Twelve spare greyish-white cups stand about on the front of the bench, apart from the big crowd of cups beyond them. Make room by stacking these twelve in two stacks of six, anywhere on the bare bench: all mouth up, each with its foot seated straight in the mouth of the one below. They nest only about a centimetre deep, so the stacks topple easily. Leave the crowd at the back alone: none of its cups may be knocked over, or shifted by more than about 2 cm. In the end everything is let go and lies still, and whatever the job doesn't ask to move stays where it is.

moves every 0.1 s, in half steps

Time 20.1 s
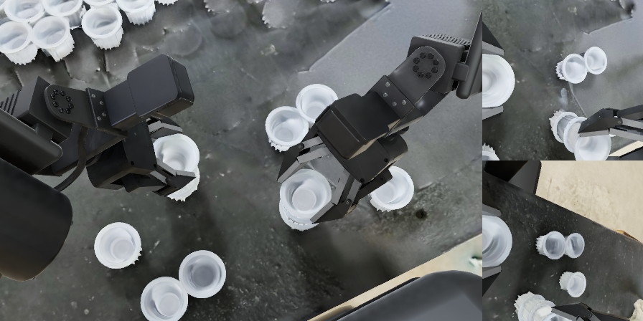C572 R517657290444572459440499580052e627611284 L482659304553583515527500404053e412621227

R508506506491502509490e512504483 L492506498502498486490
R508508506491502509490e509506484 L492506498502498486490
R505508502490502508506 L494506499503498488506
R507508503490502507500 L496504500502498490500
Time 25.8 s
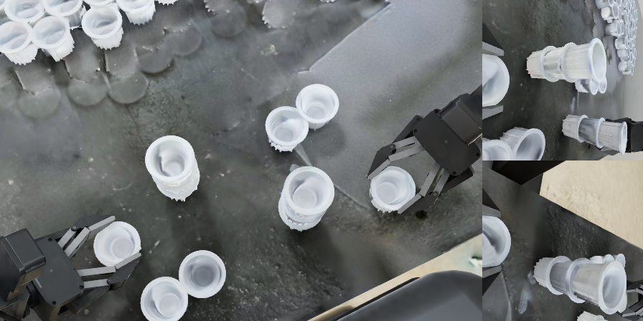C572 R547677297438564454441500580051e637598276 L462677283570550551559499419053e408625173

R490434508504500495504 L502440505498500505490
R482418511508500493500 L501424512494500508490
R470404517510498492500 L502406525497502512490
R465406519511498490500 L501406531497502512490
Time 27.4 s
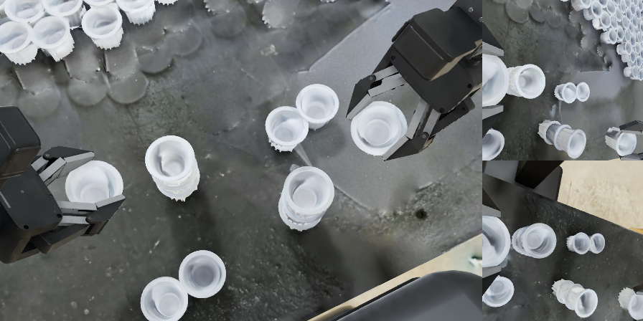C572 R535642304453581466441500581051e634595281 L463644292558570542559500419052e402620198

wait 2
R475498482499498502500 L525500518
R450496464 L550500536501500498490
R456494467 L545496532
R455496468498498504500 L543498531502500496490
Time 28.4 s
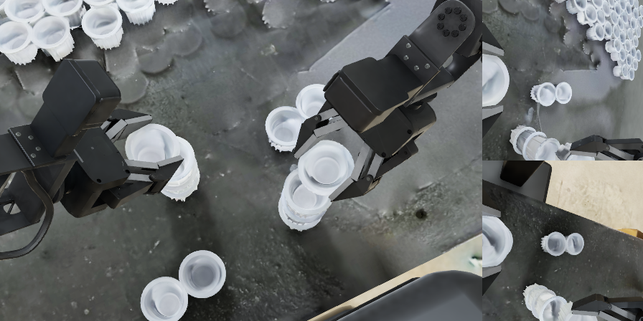C572 R519643292451579464441500581051e624611287 L479645304560568543559500419052e410627214

R477510483 L524510515
R486510492 L514514508e499498506
R490514493 L510516507e497494503
R492512494 L501514507
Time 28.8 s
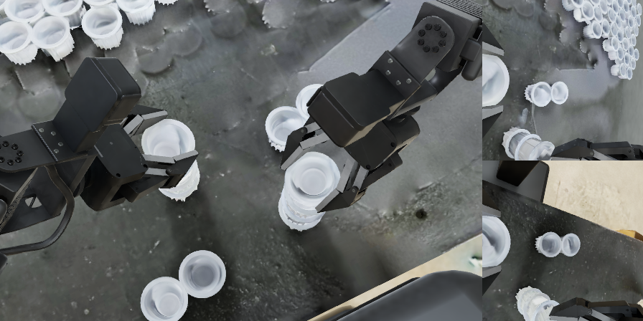C572 R517645290451579463440500580051e622614287 L482648306560567544559500419052e411628215

R494508495 L504510506
R495506498498502504500 L503506503502498496490
R498506499497502507500 L501504503503498493490
R502508501494500508500 L496508498503500493490
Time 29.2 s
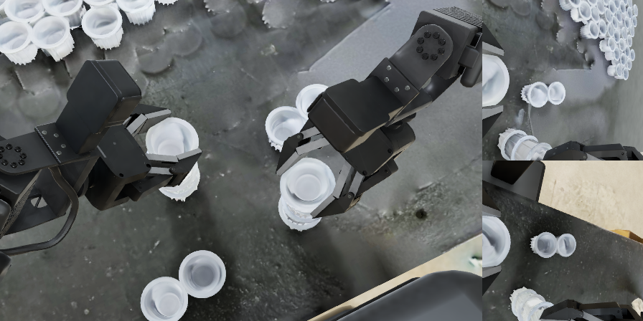C572 R516646289448576462440499580051e623615286 L483648306562564545559500419052e412629214

R506508507493502506500 L493508497506500492490
R506508505492502507500 L493508497507498490490
R506506505491502509500 L492510494505498489490
R508506506491502509500 L492508494505500489490
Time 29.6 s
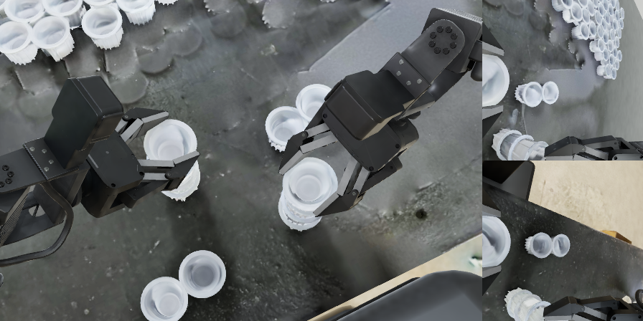C572 R516647290443570458440499580051e626615282 L482648306567557548559500419052e411631207

R506506507491502509500 L491508496505498489490
R506506507492502507506 L493508497506498492506
R506504507492502507500 L493508497506498492500
R503504503496500505508 L495506498502500495507
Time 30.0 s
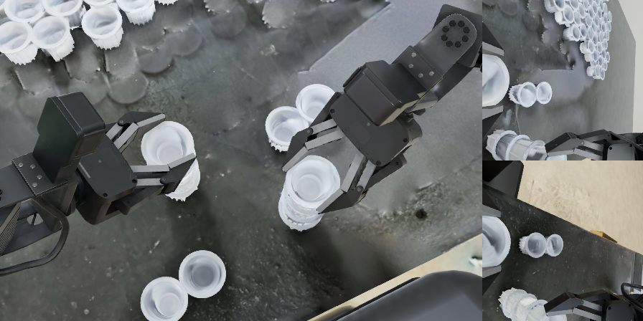C572 R517647290439564455440500580051e628615280 L481649305570550551559500419053e411632202

R501506503 L496508498
R501504503500500500514 L499504502498498499514
R500504500 L499506502
R502504501498502499526 L499504502500500500525
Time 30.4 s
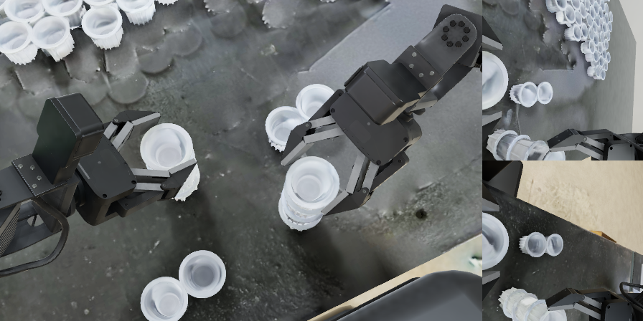C572 R517647290438564454440500580065e628615279 L481649305570550551559500419067e411632201

R502502501498502499519 L497502501500500500518
R499502502500500500512 L498500499500500500511
Re497508497
hold
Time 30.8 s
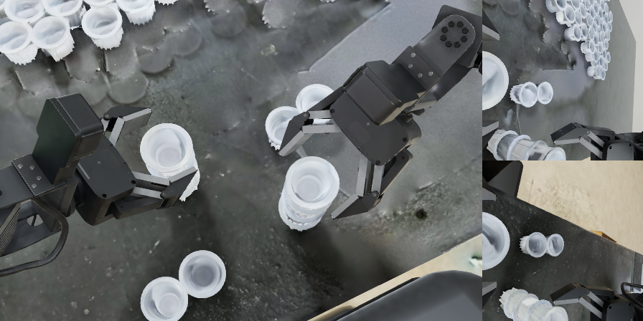C572 R517648291438564454440500580081e627616279 L481649305570550551559500419081e411632201

hold
hold
hold
R517498512 L483500488
R533498524 L467498476
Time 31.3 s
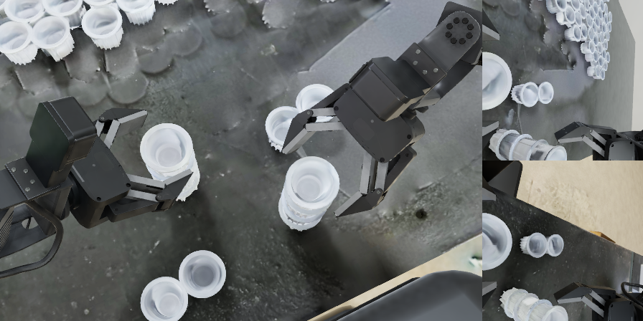C572 R519647292438564454440499580081e629614279 L479649304570550551559500419081e410631199

R546502539 L454504461
R552506546 L450506451
R547508546 L454510452
R532520550 L472520445
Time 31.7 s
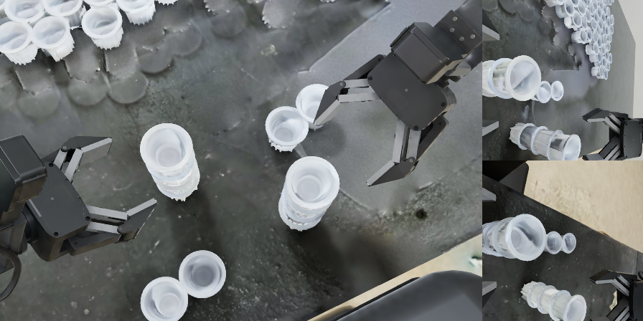C572 R528648301438564454440500580081e632610277 L470649295570550552559501419081e405625187

R523528556 L485530436
R517530558 L490538430
R508534559500502500494 L497542430496500500495
R501538560500502500494 L506544430496500500495
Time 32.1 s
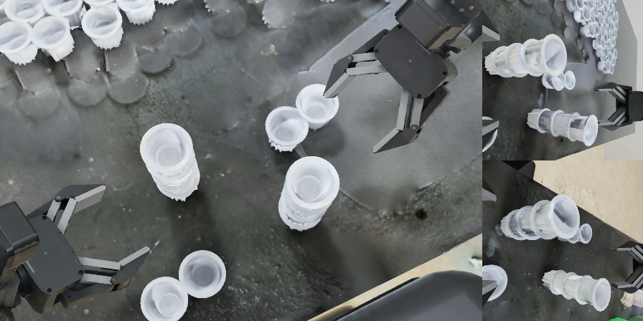C572 R531655312439564454441500580078e628616279 L468655283570549552559501420079e403617174

R496538557 L510544430e500464447
R497536556 L509544432496500498495e499460453
R495532550 L511540437
R496528542 L508538444
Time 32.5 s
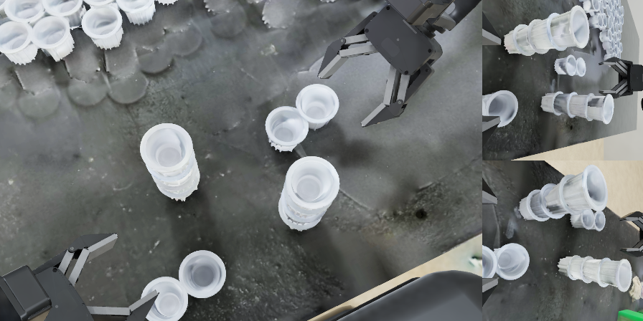C572 R531663323438564455441500581075e620622282 L470662271570549552560500420073e402609166

R497514525 L505524465
R497512521500500500495 L504518471
R499514522500498500495 L503516475
R498516519 L504518473
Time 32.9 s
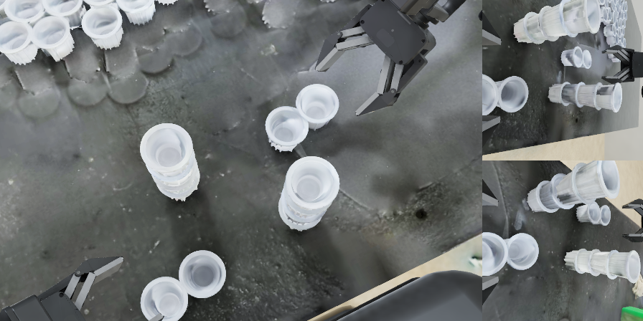C572 R531666328438564454441500580071e616625284 L471665266570549552559500420073e401604164

R499512517 L503516479
R498508514e495492511 L501514483
R497508512e497490512 L500510487
R501506512 L500510487
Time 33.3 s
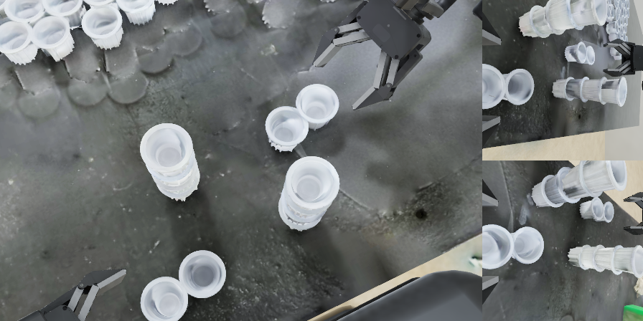C572 R531668330438564454440500580071e614624287 L471667263570549551559499420073e400601164

R500506509 L500510487
R498506508 L501510487
R498508508 L501510489
R499504506 L499506493
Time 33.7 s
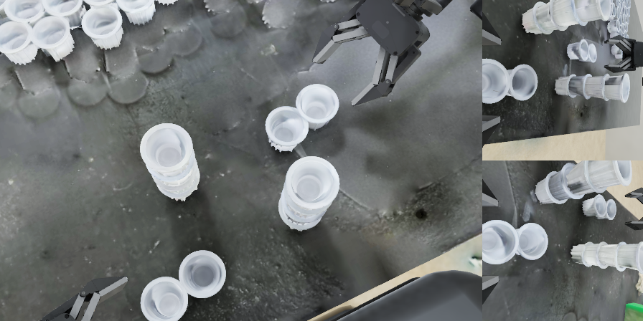C572 R531669332438564454441500580071e613625287 L472668261570549551559499420073e400599164

Re503494503 L498504495
hold
hold
hold
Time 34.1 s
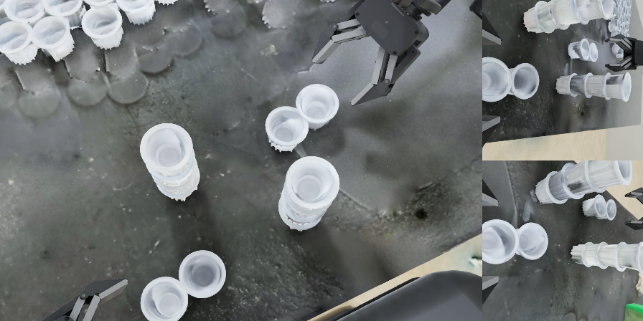C572 R531669332438564454440500580071e613624288 L472668260570550551559499419073e401601164

hold
R483514490 L516516514
R466528478503502499500 L531532528
R465538471 L533530533
R477540474 L523528526
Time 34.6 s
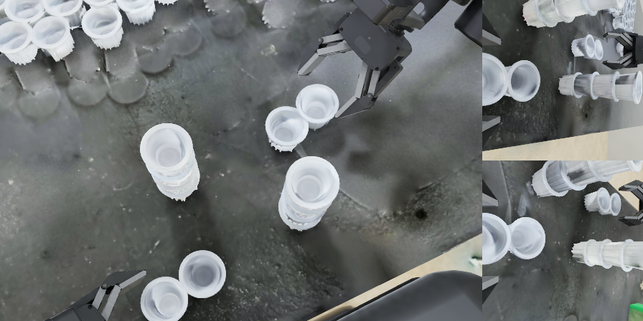C572 R526674329438565456441499581071e612626287 L476675264570550551559499419073e407614162

R487534485 L513526515
R493526492 L507520508
R497516497498500499474 L502512505499500502472
R497510497497500501474 L501506503499500502472
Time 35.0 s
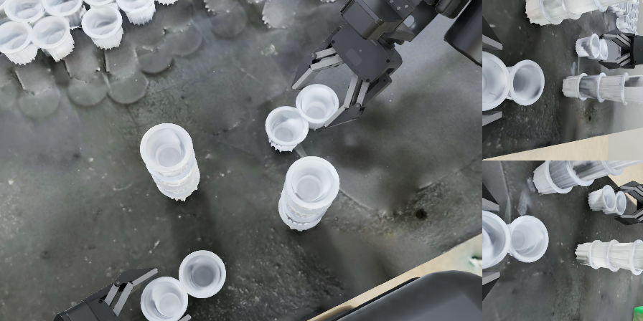C572 R524678328438565455441500581058e610628286 L478679265570550551560499420057e409619162

R499506497500498500482 L499502502502502501481
R500504496500498500492 L502500501502502501495
R500486496500500500492 L500482500
R500466496498500499492 L500464500
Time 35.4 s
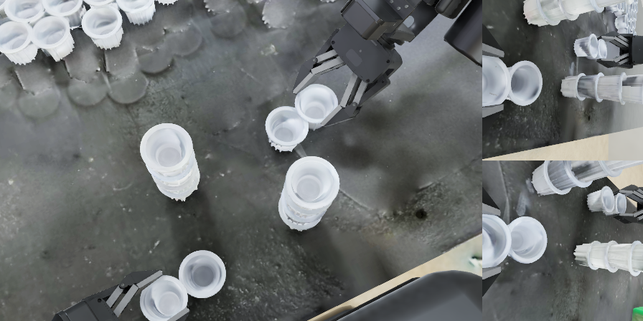C572 R524678327438564455441500581053e610628286 L478678265570550551559500419050e409619162

R502436492503496497490 L498438508498500504506
R503416484507494494490 L497422516495500506500
R504404471508492493490 L492408532498502510500
R507404461508490493490 L487404543499502511500
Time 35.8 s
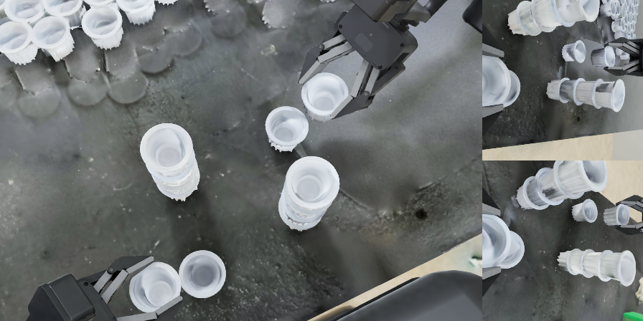C572 R525661323443568455438501579053e617620287 L476662269568556548560497420050e404613167

R508406459510490493490 L486402549499502511500
R508408459510490492490 L485400552499502511500
R507416461510490492490 L487404551501502512500
R505422465510490493490 L488412550503500512500
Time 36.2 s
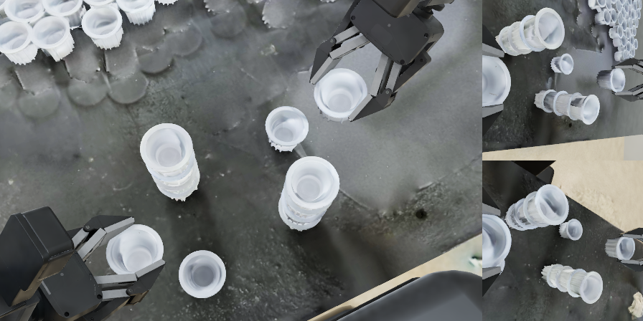C572 R527643315450574455433500575053e622612289 L473646276563563545560497420050e402616180

R504436471509490491490 L492426541501502512500
R505446476510490492490 L492436536500502509500
R502460481510492493490 L494450528498500508500
R502472486509492491490 L496462523498500510500
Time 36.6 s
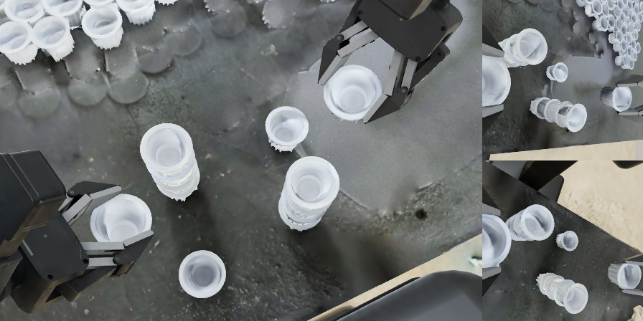C572 R528634311458580457429500571053e622607291 L472636281559569542559498420050e401618195

R502486492505494494490e499478511 L500478515499502506500
R497494497e502482505 L500486509e494488513
hold
hold
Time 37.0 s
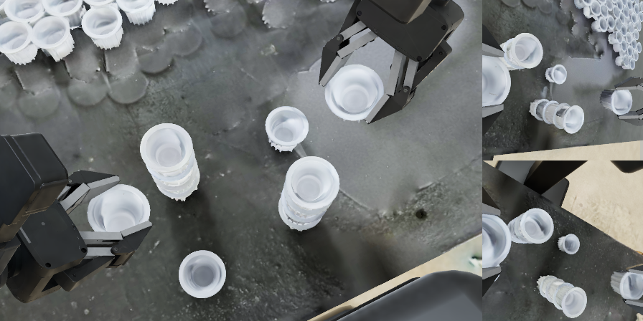C572 R527632310460581458428500569053e622605292 L472634283558570542559499419050e401617200

hold
hold
R489498475 L509500528
R479496451499500502490 L518502557503498499500
R478496446 L523498556
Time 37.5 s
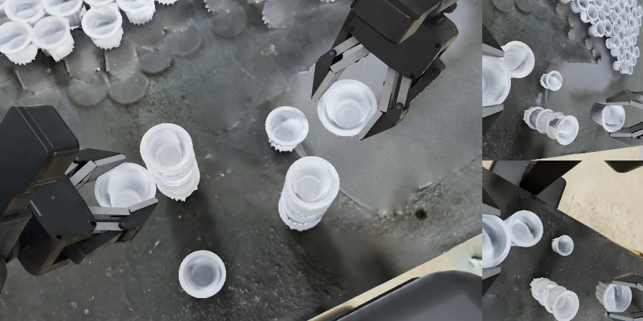C572 R525632304459581458428500570053e622605292 L474634290558569543560500420050e403618206

R478502448499498502490 L525500556e506490553
R473504444497498503490 L526502563501502498500e506484553
R474504446 L523502556
R476510456 L525508542503500499500
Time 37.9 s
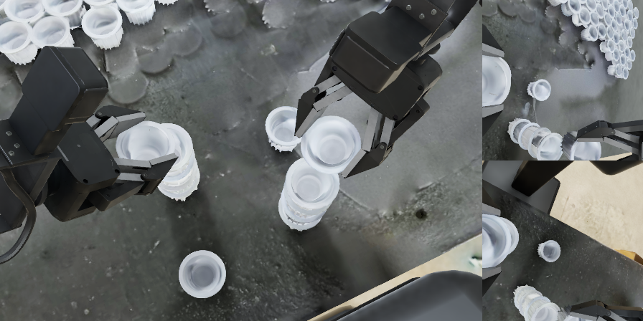C572 R520633295458580457428500570053e620607292 L478635301559568544560500420050e405617216

R479512464498498504490 L524510533503500497500
R486510474e496506500 L519510522e503496512
R491514481 L510512511e498490505
R493516486 L505514509
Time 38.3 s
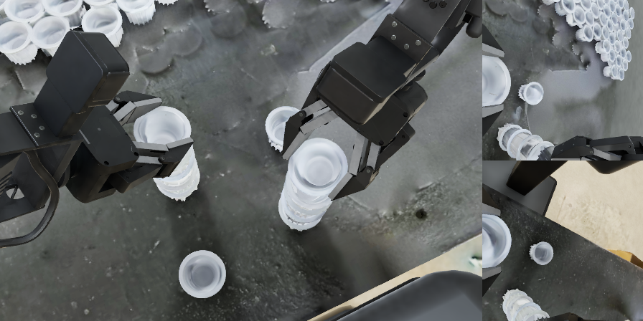C572 R517635291457579456428499569053e619609293 L481638305560567544559500420050e406617219

R493512490 L504512506
R495508491 L506508505
R497506492497500503490 L505506502502500496500
R498508495494500504490 L504506502505500494500
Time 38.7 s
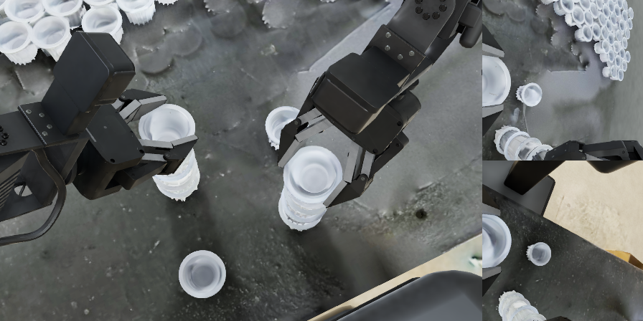C572 R516637289456578455428499569053e619610292 L482639306560566545559500420050e406618219

R503506499493500506490 L497508497505500494500
R503504503492500507490 L497508492504500491500
R505504504490500507490 L496506494505500489500
R505504504490502508490 L496506494507500490500
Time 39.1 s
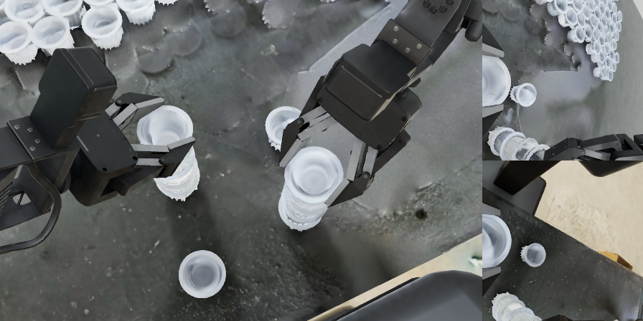C572 R517637290452572450427499569053e621611290 L482639306565559548559500420050e405620213

R505504504490502508490 L496504494507500490500
R506506505490500507490 L497506492507500490500
R505504504492500507506 L496506494506500492500
R504502502490502507500 L497506492504500491500
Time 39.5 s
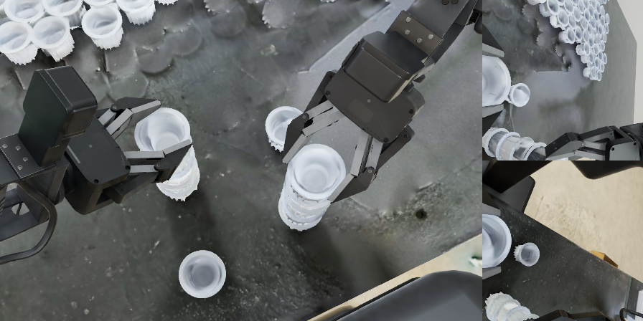C572 R517638290448566446427499569053e623611287 L481640306569552551559500419050e404622207

R502504501494502504507 L497504497502500495508
R500504500 L499506497
R501504498500500500514 L500504500500500500514
R501506498 L500506500
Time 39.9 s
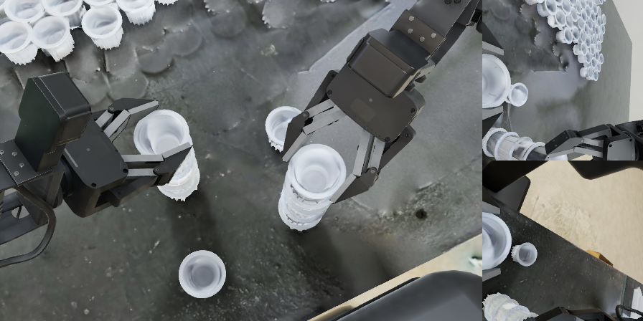C572 R517638290447564445428499569061e624611287 L481640305570550551559500419057e404622205

R500504500500500500524 L501504498498500499527
R500500500500500500516 L501500498500500500520
R500500500500500500510 L500500500500500500513
hold
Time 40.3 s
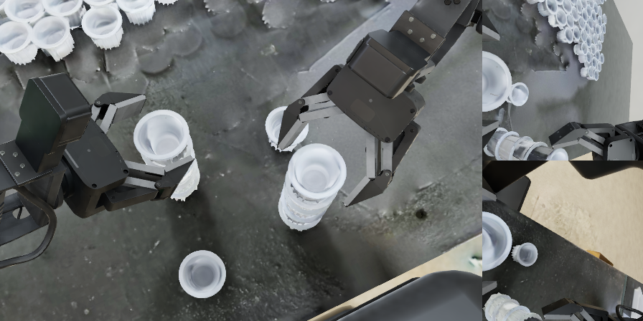C572 R517638290447564445428499569080e624611287 L481640305570550551559500419081e404622204

hold
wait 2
R507486508 L490484493
R517472516 L481468485
R524464535 L470458469
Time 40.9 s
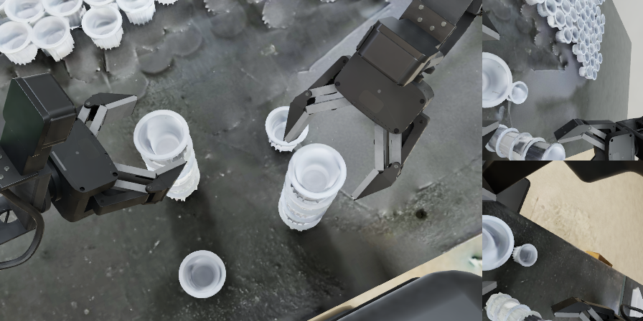C572 R520635292447564444427500569080e625610287 L479636303570550551559499419081e403620202

R527464547500502500500 L466454458
R523472541 L473468463
R510506540502506501500 L491500456
R502538543502506501500 L508526444
